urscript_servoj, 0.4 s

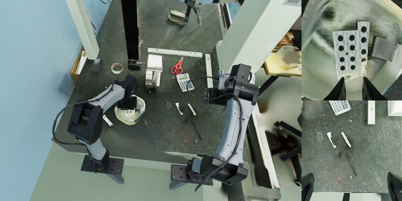R joints -13 77 97 -83 -7 -12, 278 -274 305, 46 2 -89, 1 -100 -2, 98. L joints -17 96 67 -53 0 -22, 308 135 82, 13 -5 -99, 9 -99 6, 24. Camera -147 -13 932, 52 3 -85, 10 -99 2
servoj([-0.2238, 1.3523, 1.6912, -1.4520, -0.1208, -0.2074]) # right
rq_move(0) # right
servoj([-0.2904, 1.6707, 1.1660, -0.9317, 0.0029, -0.3894]) # left
rq_move(192) # left

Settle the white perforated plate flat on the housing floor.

servoj([-0.2946, 1.7041, 1.1740, -0.9318, -0.0004, -0.3922]) # left
rq_move(88) # left
